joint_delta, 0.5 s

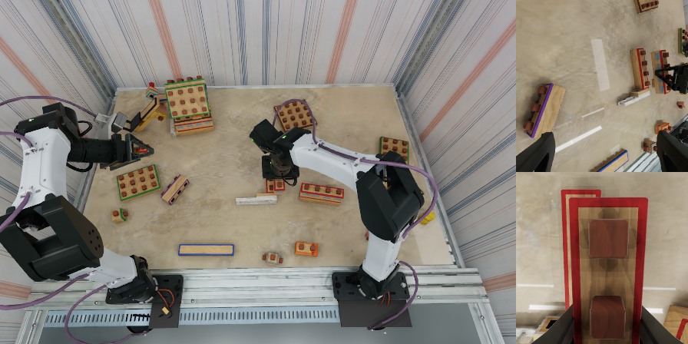R joints 42 107 80 -50 10 39, 317 -67 75, 27 1 -96, 2 -100 -1, 31. L joints 22 88 78 -76 48 22, 302 295 217, 33 -66 -67, -15 -74 65, 69. Camera -113 -6 845, 49 0 -87, -2 -100 -1

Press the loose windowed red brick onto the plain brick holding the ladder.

R503567585470501508469 L500500500500500500501
